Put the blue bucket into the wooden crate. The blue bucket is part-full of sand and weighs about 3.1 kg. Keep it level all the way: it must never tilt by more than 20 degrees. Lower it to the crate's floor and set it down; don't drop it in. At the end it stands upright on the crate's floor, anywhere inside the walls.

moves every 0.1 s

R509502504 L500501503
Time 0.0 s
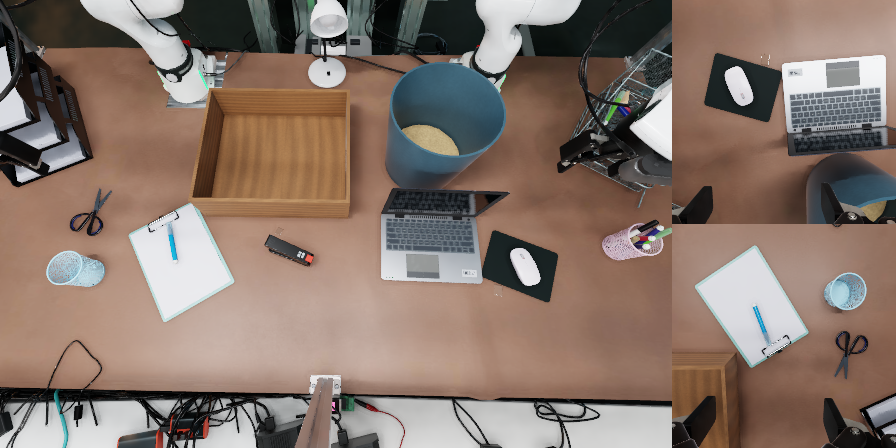C572 R358624312497600504400497503089e362568428 L615631317501600503400501510089e623565434

R518503507 L499503507
R531505513 L499505512
R541506518 L498506517500499501500
R545505521498501499500 L498505521
R546504525 L497504523
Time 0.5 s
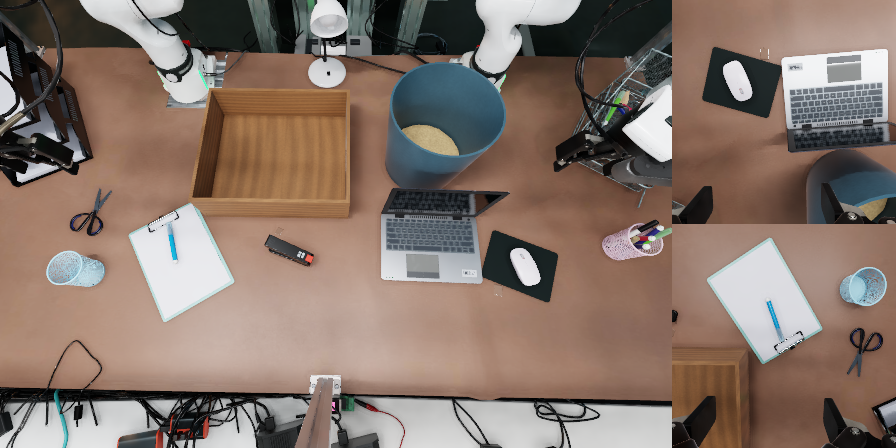C572 R369627314497600506400497502089e364567429 L615633318501600505400501510089e623564434

R544503527497502498500 L496503525498499502500
R544503528498502498500 L496503526497499502500
R533502524498502498500 L495503522497499502500
R535503523498502498500 L494503523498499502500
R537504523498502498500 L493504523498498502500
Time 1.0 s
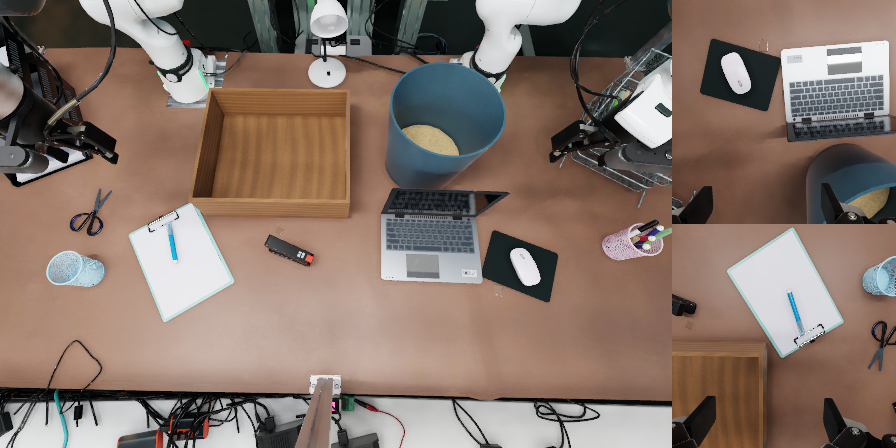C572 R385630322498600505400498502089e365565435 L615635325501600505400500510089e624563441

R542505524498502498500 L493505524498498502500
R536503522498502498500 L493504520498498502500
R537503522498502497500 L493503521498498503500
R538502523498502497500 L492503522498498503500
R542503525498502497500 L492504523497498503500
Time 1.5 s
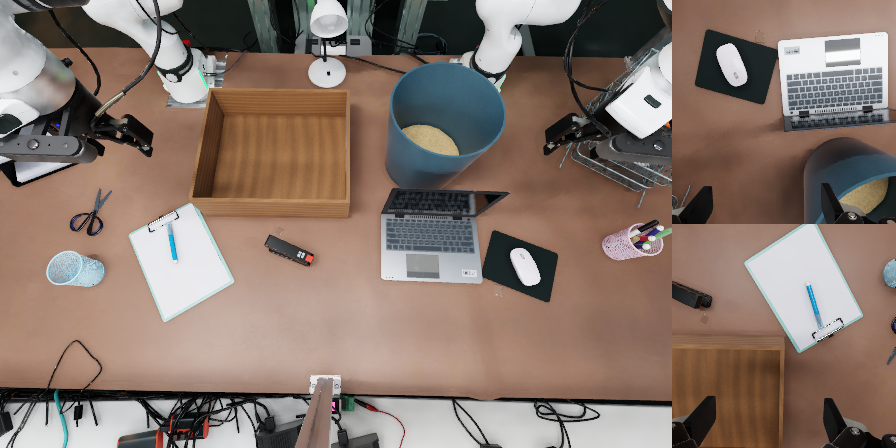C572 R398632327498600504400498501089e366565438 L615637330500600505400499510089e624562446

R536502522498502497500 L493503520497498502500
R538502523498502497500 L493503521497498502500
R539502523498502496500 L493503523498497502500
R543503524498502496500 L492504524498497502500
R535502521499502496500 L493503520498498502500
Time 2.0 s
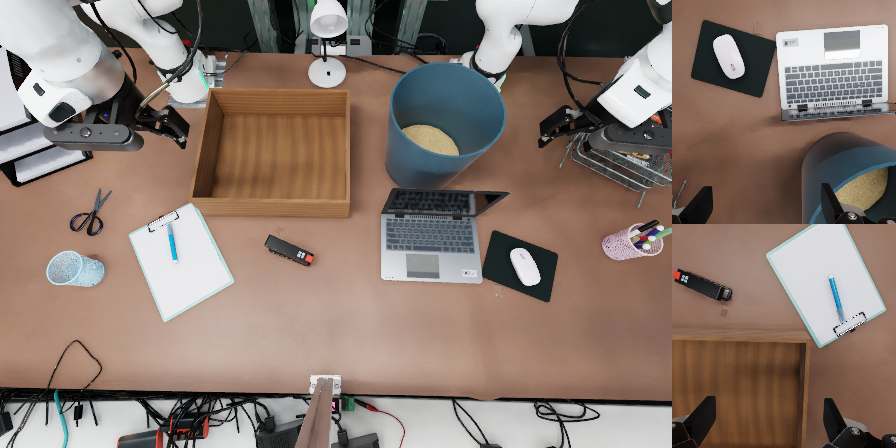C572 R413635333499600503400499501089e368564441 L614639336499600505400499509089e625562452

R536502522499502496500 L492503520498498503500
R538502523499502496500 L492504521497498503500
R542503524499503496500 L492504523497498503500
R535502522499503497500 L493503520497498502500
R536502522499502497500 L493503521498498502500
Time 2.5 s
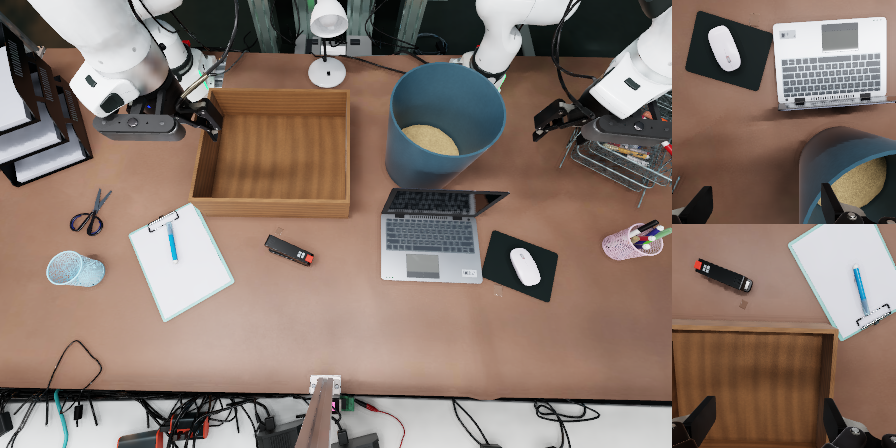C572 R426637339500600503400500501089e369564442 L614641341498600504400498509089e626562457

R538502522499502497500 L493503522498497502500
R543503523499502496500 L492504523498497502500
R536502520499502497500 L492503520497498502500
R537503519499502497500 L492503520497498502500
R539504519499503497500 L492503521497498503500
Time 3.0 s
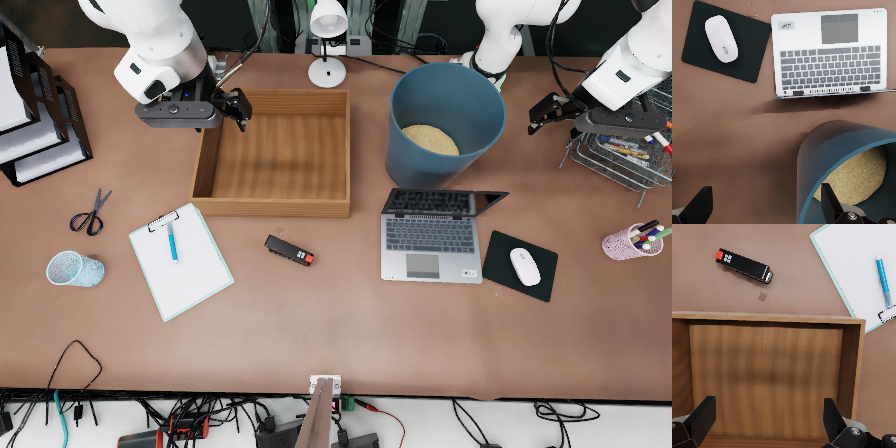C572 R439639346501600502400501501089e371564443 L613643346497600504400497508089e626563462

R544506519499503496500 L492504523497497503500
R537505516500502497500 L493503520497498502500
R539507516501502497500 L493503520497498502500
R541507515501502497500 L493503521497498502500
R547508516501503496500 L492504522498497503500
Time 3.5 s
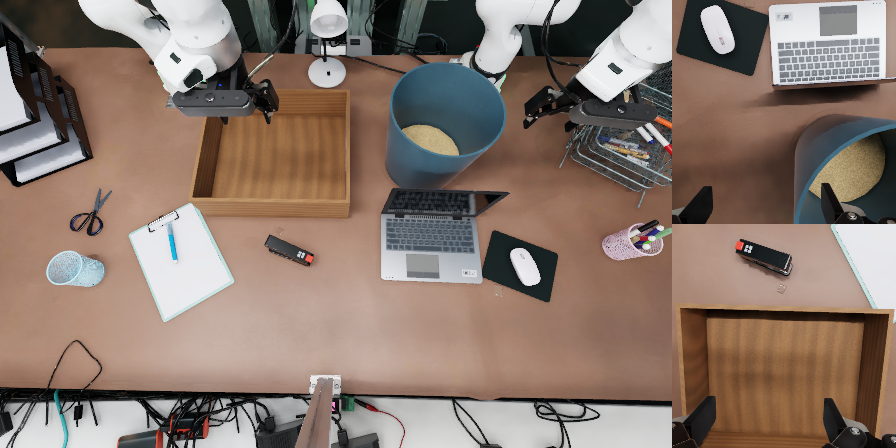C572 R452641352502600501400502501089e373564443 L613645352496600504400496507089e627563468

R541506513501502497500 L492503519498497502500
R543505513501502497500 L492503520497498502500
R545504513501502497500 L492503520497498502500
R549504514500502497500 L492504522497498503500
R542502511501502497500 L493503519497498502500
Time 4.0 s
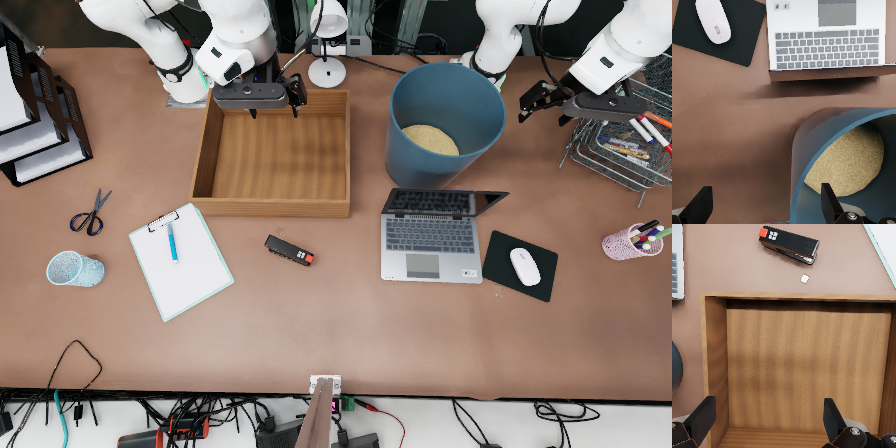C572 R466645359504600501400504501089e377565441 L612647357495600504400495507089e627564473

R543503511501502497500 L493503520497497502500
R544503510500502498500 L492503520497497502500
R549504512500502498500 L492504522497497503500
R541503509 L492503519497498502500
R542504509 L492503519497498502500
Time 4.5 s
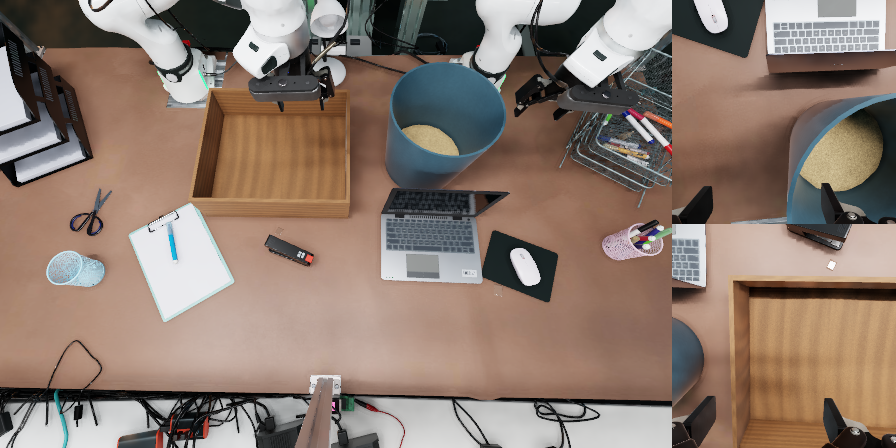C572 R480647366506600502400506501089e382567437 L612649362494600504400494506089e628566478

R543504508 L492503520497498502500
R547505509498502499500 L492504521497498503500
R540503506 L492503519497498502500
R541504507 L492504519497498502500
R542504507 L492504520497497502500
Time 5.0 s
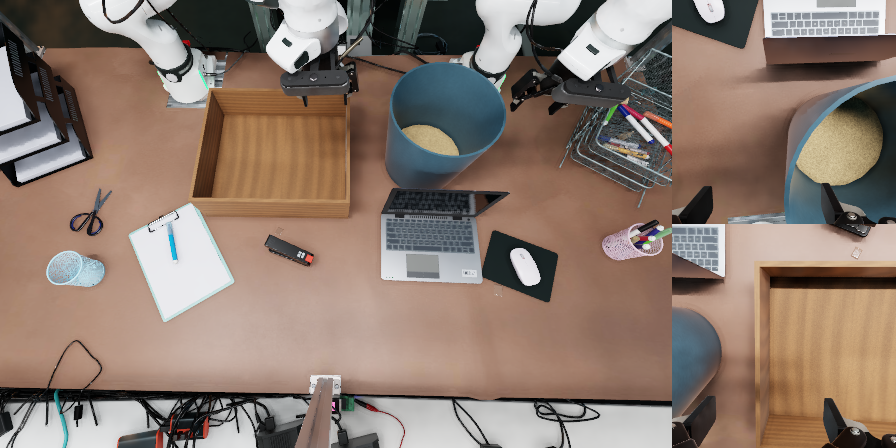C572 R494649371507600502400507502089e387570434 L612651368494600504400493506089e628568483

R547504509498501499500 L492504521497497503500
R541503506 L492503518496498502500
R543504507 L492503519496498502500
R544504507 L492504520496498502500
R549505509498502499500 L492504521497497502500
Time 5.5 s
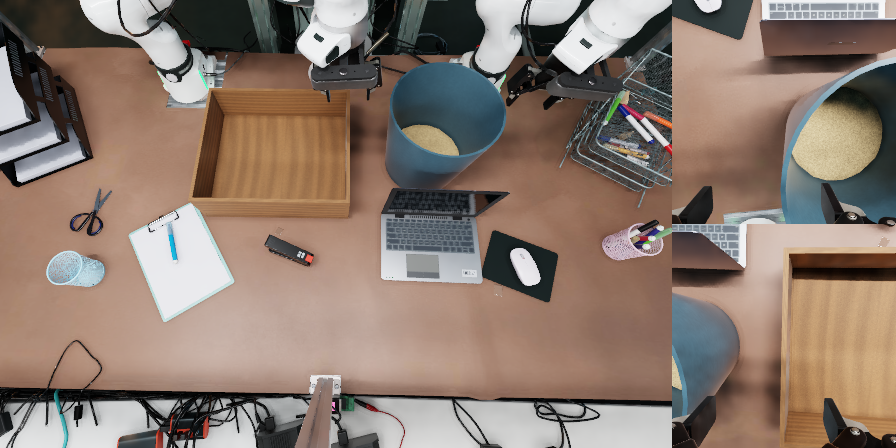C572 R507652377508600502400508501089e395574430 L611653373493600504400493505089e629570489

R541504507 L492503518497498502500
R542504508 L492504519497498502500
R541504507 L492504519497498502500
R541502507499502499500 L492504519497498502500
R537502508 L492503518497498502500
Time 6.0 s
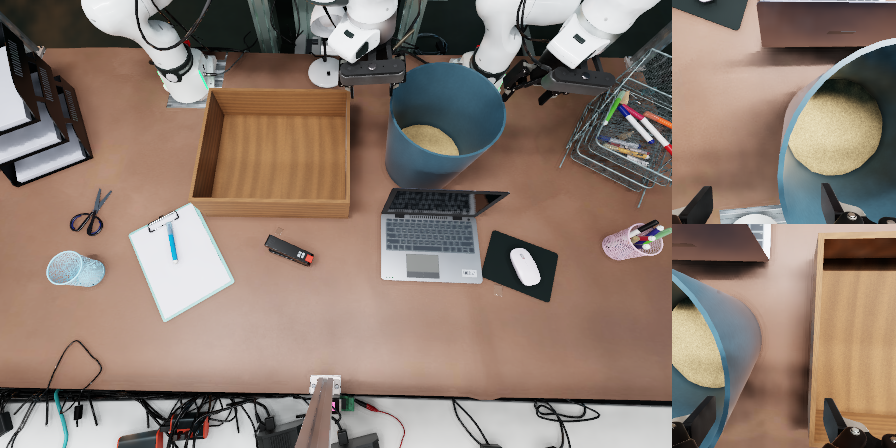C572 R521654382510599501401510502089e403580427 L610655378492600503400492504089e630573494

R528501505 L493501515497498502500
R522500503 L493500514497498502500
R518499501 L493500512497498502500
R517498501 L493500512498498502500
R515498501 L493500511498498502500
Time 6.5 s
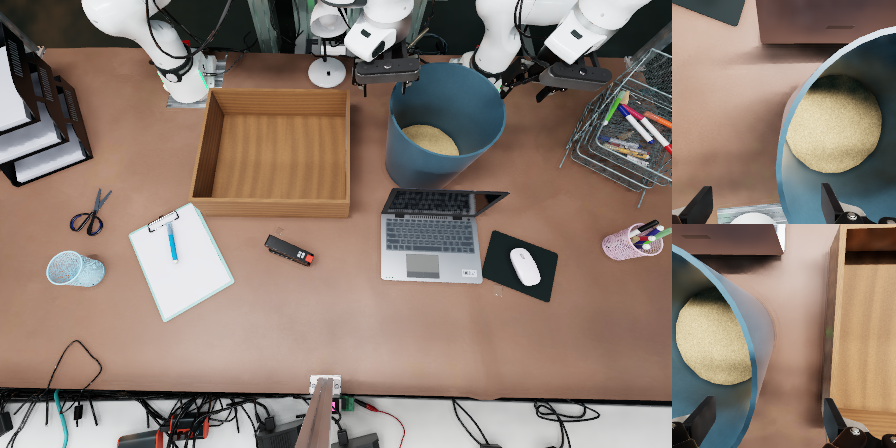C572 R528656384511599501401511502089e408584426 L610655380491600502400491504089e630575497

R514498501 L493500510498498502500
R513498501 L493500510498498502500
R512498501 L493500510498498502500
R512499501 L493499510498498502500
R509498500 L493499510498498501500
